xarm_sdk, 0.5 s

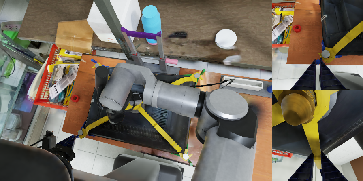R 221 86 139, -21 30 -93, -85 -53 2, 18. L 109 243 114, 71 -2 -71, -3 -100 0, 11. Camera 179 -173 854, 22 23 -95, 18 -96 -20
right.set_servo_cartesian([220.5, 86.3, 138.9, 178.8, 21.4, -58.5])
right.set_gripper_position(150)
left.set_servo_cartesian([108.6, 242.8, 114.2, 179.7, -44.9, -1.3])
left.set_gripper_position(88)

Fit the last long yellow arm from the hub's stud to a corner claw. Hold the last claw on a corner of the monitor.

right.set_servo_cartesian([225.9, 89.4, 138.6, 179.6, 21.5, -59.7])
right.set_gripper_position(0)
left.set_servo_cartesian([108.5, 242.7, 114.2, 179.7, -44.9, -1.3])
left.set_gripper_position(0)
